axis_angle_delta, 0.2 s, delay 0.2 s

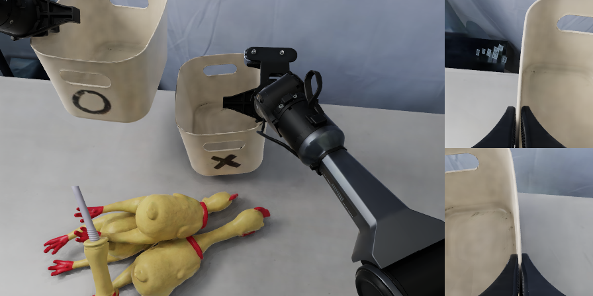R 562 -41 169, 69 7 -72, 9 -100 0, 4. L 544 329 327, 73 0 -69, 5 -100 5, 3. Camera 71 -16 651, 61 8 -79, 12 -99 0

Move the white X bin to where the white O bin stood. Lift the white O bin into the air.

right position: -1.9 4.5 -0.9; rotation: 0.35 -0.45 -0.82 6.4; gripper: 0.0
left position: -0.1 -0.2 0.7; rotation: -0.48 -0.87 0.10 1.5; gripper: 0.0
